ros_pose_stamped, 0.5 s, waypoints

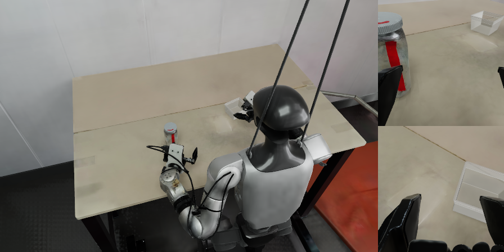R 372 -64 98, 73 48 -49, 59 -80 11, 54. L 242 202 88, 85 -51 -12, -51 -86 4, 86. Camera -409 336 944, 65 -15 -74, -22 -97 0
right_pose: {position: {x: 0.3720, y: -0.0645, z: 0.0979}, orientation: {x: -0.809, y: -0.297, z: -0.494, w: 0.115}}
right_gripper: {position: 0.0538}
left_pose: {position: {x: 0.2423, y: 0.2018, z: 0.0881}, orientation: {x: 0.726, y: -0.185, z: 0.635, w: 0.190}}
left_gripper: {position: 0.0856}

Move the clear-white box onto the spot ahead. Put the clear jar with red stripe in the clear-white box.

right_pose: {position: {x: 0.4204, y: -0.0527, z: 0.0837}, orientation: {x: -0.860, y: -0.182, z: -0.477, w: 0.003}}
right_gripper: {position: 0.0387}
left_pose: {position: {x: 0.2640, y: 0.2501, z: 0.0744}, orientation: {x: 0.709, y: -0.089, z: 0.694, w: 0.094}}
